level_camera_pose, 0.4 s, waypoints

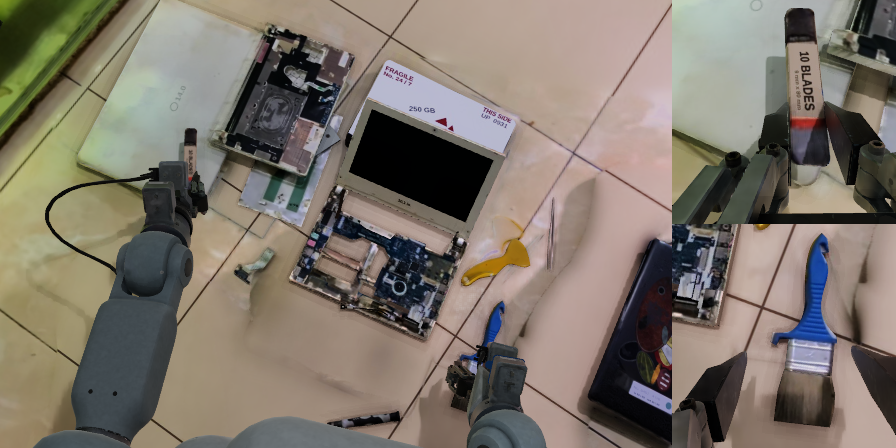R 231 1374 134, 6 90 43, 98 2 -18, 70. L -249 1375 456, 1 72 69, 100 -2 1, 23. Camera 1467, 0 97 26, 100 0 0
R558844283506590543598502482070 L438844364501572569600498501023

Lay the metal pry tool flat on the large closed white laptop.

R559845281510591540596501473070 L435846366495572569600499509008
